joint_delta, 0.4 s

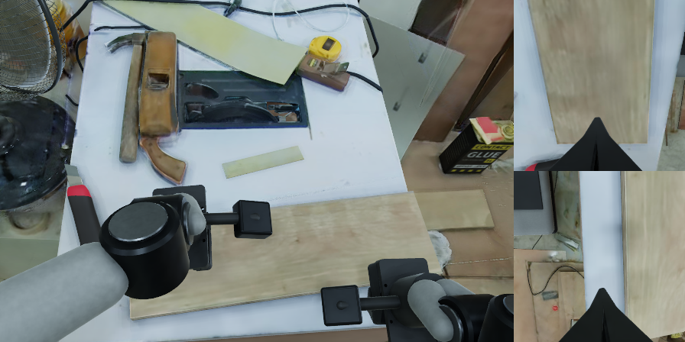R joints -50 68 -75 -130 1 46 -39, 348 -165 110, 15 14 -98, 99 -1 15, 0. L joints -50 40 -64 -110 -8 55 -59, 445 76 119, 7 -13 -99, -100 -1 -7, 0. Camera 240 59 713, 47 -12 -87, -8 -99 9

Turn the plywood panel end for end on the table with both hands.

R539488517531500462543500 L524397533626469448493500
